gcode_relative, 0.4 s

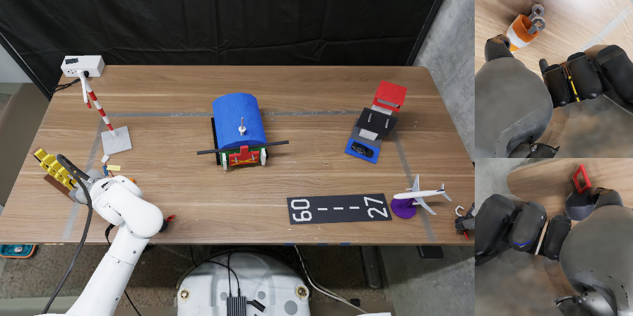R 322 -615 21, -20 -10 -97, -56 83 3, 36, tips -82 -141 224, -80 -187 225, -38 -138 130, -17 -140 127, 0 -150 119. L 418 378 64, 2 -12 -99, 25 96 -11, 54, tips -61 139 221, -62 204 221, -22 148 125, -2 150 121, 15 159 110. Camera 22 35 869, 53 -1 -85, -2 -100 0

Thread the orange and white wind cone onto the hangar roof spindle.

T1 G91 G1 X0.0 Y0.0 Z0.0 A0.0 B0.0 C0.0 S0.0
T2 G91 G1 X-0.1 Y-0.6 Z-0.2 A-0.4 B-0.1 C0.1 S56.2
